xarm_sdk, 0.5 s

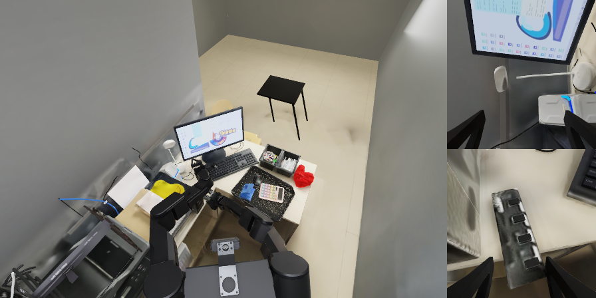R 579 82 18, 54 58 -61, 73 -68 1, 52. L 688 150 272, 87 45 -18, -12 -16 -98, 81. Camera -113 0 1316, 66 -3 -75, -8 -100 -3
right.set_servo_cartesian([579.3, 81.6, 17.7, 179.2, -52.4, 47.6])
right.set_gripper_position(441)
left.set_servo_cartesian([687.6, 149.9, 271.6, -100.6, -4.8, -61.6])
left.set_gripper_position(692)

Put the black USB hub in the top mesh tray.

right.set_servo_cartesian([585.3, 85.1, 18.1, 179.7, -52.7, 46.6])
right.set_gripper_position(494)
left.set_servo_cartesian([687.6, 150.0, 271.5, -100.6, -4.8, -61.6])
left.set_gripper_position(705)
